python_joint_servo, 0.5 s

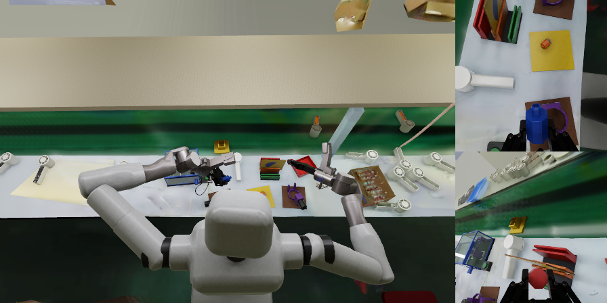R joints -20 58 16 -107 87 42 15, 443 -286 175, 65 63 -43, 28 -72 -63, 24. L joints -108 48 119 -116 -77 36 -21, 360 35 162, 6 -54 -84, -99 -15 2, 28. Camera -139 25 1234, 52 -1 -85, -1 -100 0
right.servo_j([-0.356, 1.020, 0.288, -1.873, 1.517, 0.738, 0.258])
right.gripper.move(0.024)
left.servo_j([-1.880, 0.835, 2.073, -2.025, -1.336, 0.625, -0.360])
left.gripper.move(0.028)

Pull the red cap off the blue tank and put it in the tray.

right.servo_j([-0.271, 0.952, 0.231, -1.824, 1.551, 0.739, -0.031])
right.gripper.move(0.000)
left.gripper.move(0.000)
